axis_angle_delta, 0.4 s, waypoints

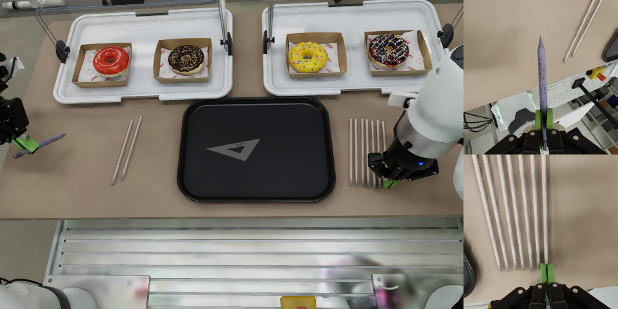R 256 -279 27, -7 0 -100, -15 -99 1, 4. L 306 455 125, -46 -50 -73, 21 -86 46, 9. Camera -6 2 712, 43 6 -90, 1 -100 -7

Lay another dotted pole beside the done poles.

right position: 0.1 0.0 -0.5; rotation: 0.94 0.05 0.34 0.3; gripper: 1.4
left position: 0.0 0.0 0.0; rotation: -0.82 -0.51 -0.25 0.1; gripper: 0.0
